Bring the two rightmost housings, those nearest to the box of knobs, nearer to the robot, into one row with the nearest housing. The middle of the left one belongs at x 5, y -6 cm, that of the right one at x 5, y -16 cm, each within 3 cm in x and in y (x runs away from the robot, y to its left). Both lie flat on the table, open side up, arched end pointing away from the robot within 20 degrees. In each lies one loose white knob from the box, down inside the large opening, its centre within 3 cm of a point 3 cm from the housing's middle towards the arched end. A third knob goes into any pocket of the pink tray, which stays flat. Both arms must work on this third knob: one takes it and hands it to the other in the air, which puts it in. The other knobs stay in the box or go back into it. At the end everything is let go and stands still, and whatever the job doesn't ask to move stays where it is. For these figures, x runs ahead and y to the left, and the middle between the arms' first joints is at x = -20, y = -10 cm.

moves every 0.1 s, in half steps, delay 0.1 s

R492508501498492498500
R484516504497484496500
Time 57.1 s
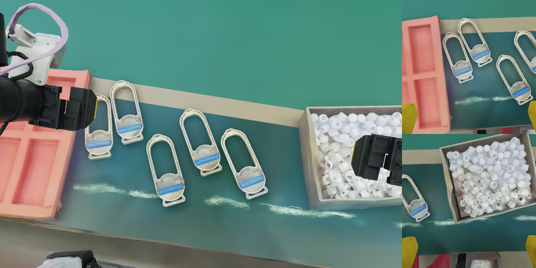C568 R578629293509588547599499484094 L442631318508588546598500482095

R473528506495470493500
R463534511495458491500
R458532516498450486500
R456530520500446486500
R454530521502444486500
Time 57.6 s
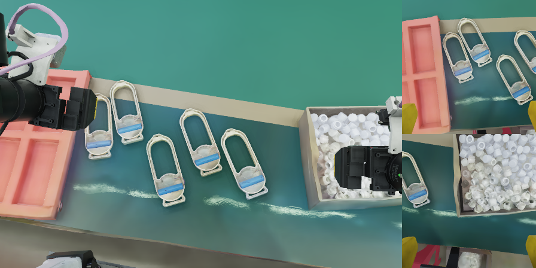C568 R572637293503591541600496503094 L442631318508588546598500482095

R457530522502444486500
R456530520500444488500
R455530523500444488500
R455534523500444488500
R453540523498444488500
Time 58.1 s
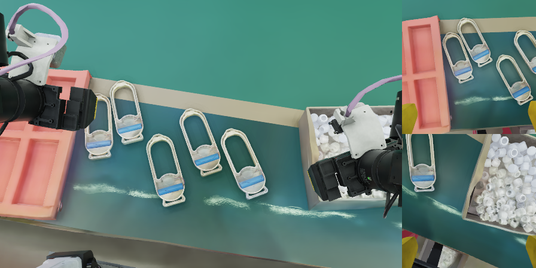C568 R564645295496593536592489537094 L442631318508588546598500482095

R455544523496444488500
R455544525494446489500
R455544525494446489500
R457544522494446489500
R456544520494444489500
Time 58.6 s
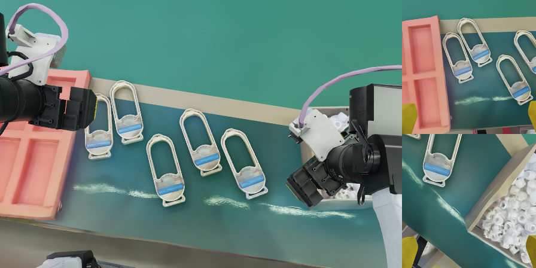C568 R554653298491595528574488566094 L442631318508588546598500482095

R458546518494444489500
R458546518494444487500
R458548516494446487500
R458548516494446487500
R458548516494446489500
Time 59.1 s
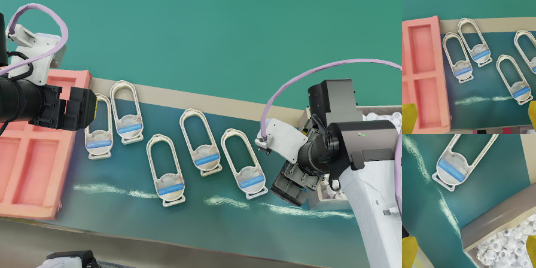C568 R546662300489597519546488588094 L442631318508588546598500482095

R460550514492444489500
R464552513492444487500
R467554511492444487500
R471556508490444487500
R473562506490444487500
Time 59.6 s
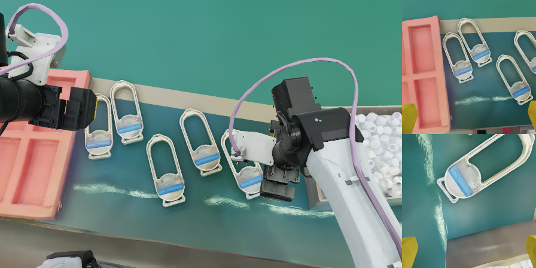C568 R538672303491599510514491599094 L442631318508588546598500482095

R475570506490444487500
R482552503493458491500
R488550502495464493500
R492546503495468495500
R492550499493468493500
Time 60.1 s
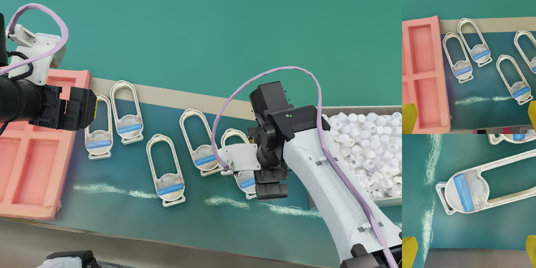C568 R534682304494600504487495599094 L442631318508588546598500482095

R492548497493472493500
R495534497493480495500
R497526496495482497500
R499524496495484497500
R499528492493484495500
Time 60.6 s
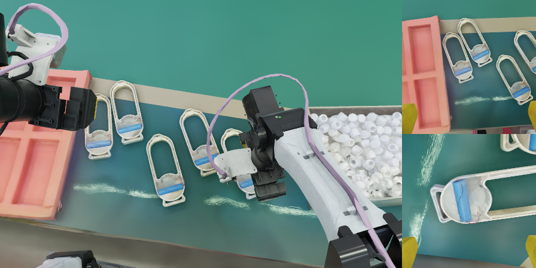C568 R533688305496600502474497597094 L442631318508588546598500482095

R501530490491484495500
R499532490491486495500
R499530490491486495500
R499524490493488495500
R498518488493490497500
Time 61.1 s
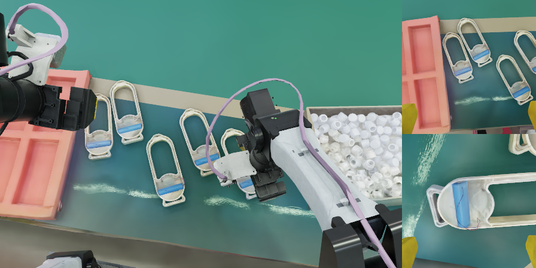C568 R533692306498600501468498595094 L442631318508588546598500482095

R500514488493494497500
R500512488493494497500
R500510488493496497500
R500510488494496499500
R500510488494496499500
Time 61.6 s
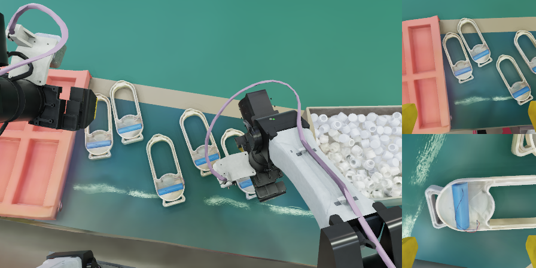C568 R533693306498600501465499594094 L442631318508588546598500482095

R501508490494498499500
R499504494
hold
hold
hold
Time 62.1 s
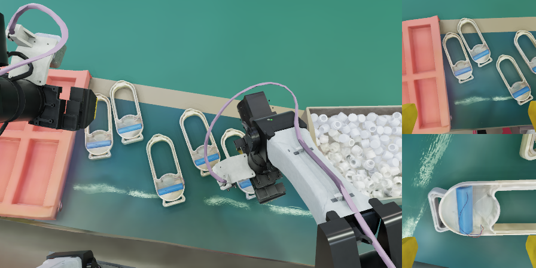C568 R533694305499600499464501593094 L442631318508588546598500482095

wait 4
R498498502
R498496502
R498516498
R497530494
R497536492
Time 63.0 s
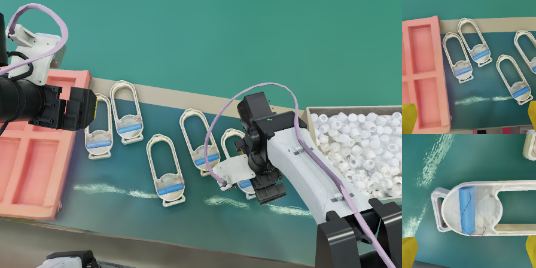C568 R533694304499600498464502593094 L442631318508588546598500482095

R497540492
R496536499
R496532503
R496524503
R496522503
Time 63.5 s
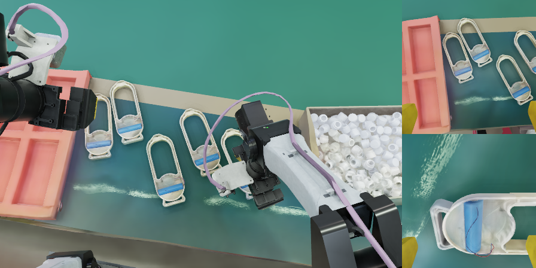C568 R532700303499600498463502593094 L442631318508588546598500482095

R498522500
R498526500
R500528498
R500524500
R500516500500502502495
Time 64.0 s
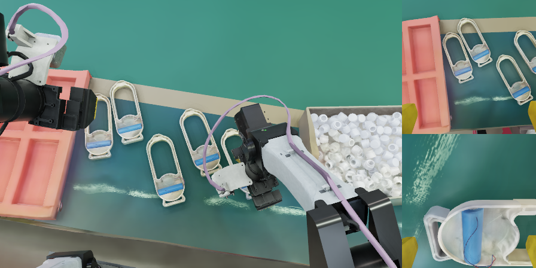C568 R532703303500600497463502593094 L442631318508588546598500482095

R498510500502502502495
R500508498500502502492
R500508498500502502492
R500508498500502500492
R500506498500502500492
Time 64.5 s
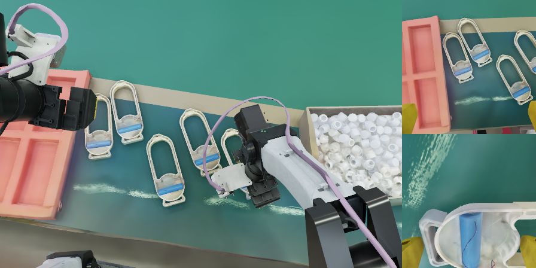C568 R532704303499600498463502593083 L442631318508588546598500482095

R500504498500502500492
R500504498500502500492
R500502498500500500492
R501502496498500500495
R501502496498500500495
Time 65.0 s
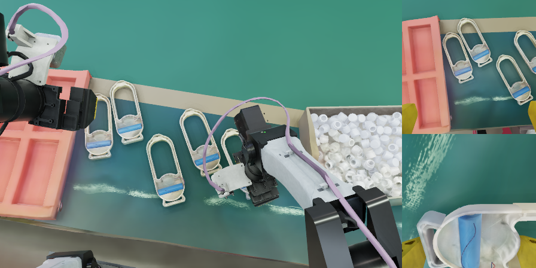C568 R532705303499600499463501593076 L442631318508588546598500482095

R501502496498500500506
R501502496
R501502496
R500502498
R500502498
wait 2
R499480496 L520518501496508503500
R499456494 L541536502493516505500
R496452484500508500500 L557556502489524508500
R492448475500516500500 L559564504489526510500
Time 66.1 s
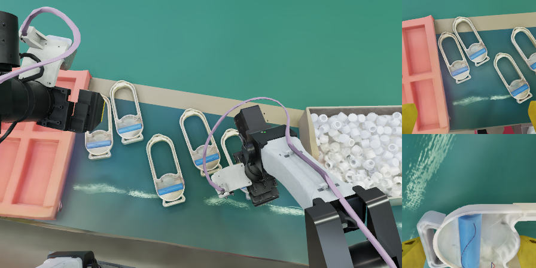C568 R532704302499600498464502593076 L447634318510590543597501476095

R488448471502522500500 L557564506492526511500
R490456483506516501500 L536542509495516509500
R489466479506520501500 L536544511495516509500
R488472475508526499500 L542550512493518511500
R483472468508530499500 L554566508490524512500
